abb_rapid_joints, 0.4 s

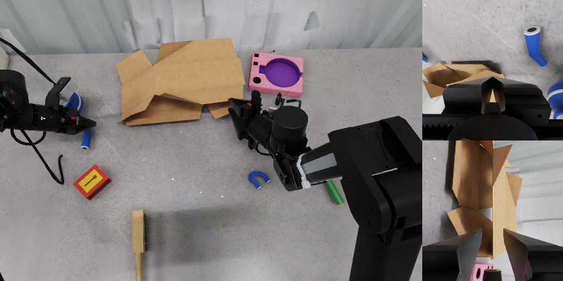R joints 8 125 47 59 -22 91, 483 -124 114, 81 49 -32, 37 1 93, 29. L joints 10 139 106 -48 41 29, 493 224 80, 19 -63 -75, 43 74 -52, 0. Camera 139 -20 740, 38 -6 -92, -12 -99 1
T_ROB_R: MoveAbsJ [7.6,125.2,47.2,59.1,-22.2,91.4], vmax, fine, tool0;
T_ROB_R: g_MoveTo 29.1;
T_ROB_L: MoveAbsJ [9.8,139.3,105.8,-47.6,41.2,29.2], vmax, fine, tool0;
T_ROB_L: g_MoveTo 0.0;

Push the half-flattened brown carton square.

T_ROB_R: g_MoveTo 30.4;
T_ROB_L: MoveAbsJ [11.2,145.0,107.1,-37.4,52.6,58.8], vmax, fine, tool0;
